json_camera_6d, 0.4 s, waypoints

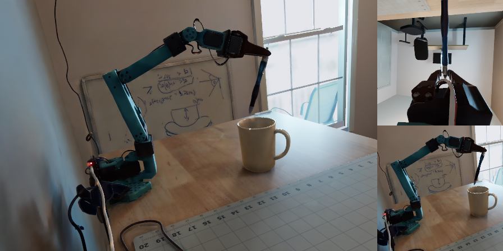R 149 -143 518, 97 17 18, -14 -24 96, 11. Camera 274, -14 -95 -29
{"arm": {"position": [0.149, -0.143, 0.518], "rotation": [-0.204, 0.957, 0.207, -0.135, -0.237, 0.962], "gripper": 0.011}}

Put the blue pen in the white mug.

{"arm": {"position": [0.149, -0.142, 0.506], "rotation": [-0.182, 0.949, 0.257, -0.099, -0.278, 0.956], "gripper": 0.000}}
